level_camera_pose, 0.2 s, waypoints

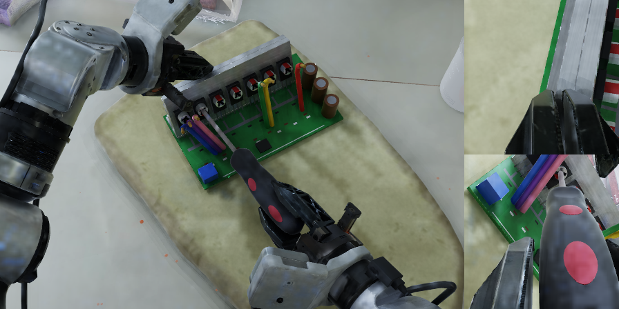R 41 539 188, -57 28 77, 33 -78 53, 26. L -33 565 359, 63 68 38, 65 -19 -73, 0. Camera 682, 0 92 40, 100 0 0
R510635297443528577533422553026 L492641340563568538565481427000

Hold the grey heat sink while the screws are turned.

R511635297441530575501408538015 L491648336561573531566476429000
